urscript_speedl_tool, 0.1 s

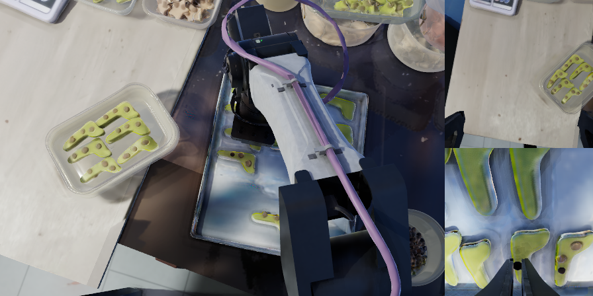R 54 713 234, 0 100 0, -21 0 -98, 6. L -339 428 199, 8 88 47, 98 1 -19, 90. Camera 756, 0 96 27, 100 0 0

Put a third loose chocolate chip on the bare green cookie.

speedl(in_tool([-0.002, 0.002, 0.009, 0.00, 0.00, 0.00]), a=5) # right
rq_move(250) # right
speedl(in_tool([0.000, 0.000, 0.000, 0.00, 0.00, 0.00]), a=5) # left
rq_move(0) # left
